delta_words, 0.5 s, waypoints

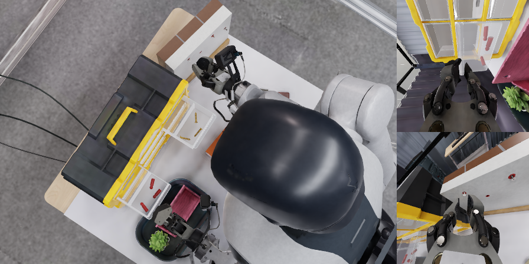R -4 1381 415, -78 22 58, 60 51 62, 18. L -111 1412 -3, -80 8 59, 6 100 -5, 6. Camera 1601, 0 99 16, 100 0 0

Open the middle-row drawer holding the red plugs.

R left 7 down 2 away 7 tipaway 0 close 1 L right 0 tipaway 0 close 6
